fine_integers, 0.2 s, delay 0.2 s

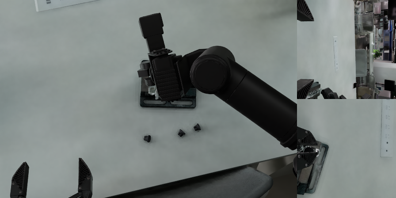R 576 -43 94, 48 3 -87, 5 -100 -1, 15. L 371 216 227, 96 -15 -24, -15 -99 2, 108. Camera 158 66 1095, 31 -7 -95, -22 -97 0
57612,-4333,9400,-30210,-765,-7804,1483,37099,21648,22656,23900,-1687,18601,10800

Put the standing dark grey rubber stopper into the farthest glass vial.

58701,-4606,8979,-30246,-804,-7856,0,37099,21648,22656,23900,-1687,18601,10800
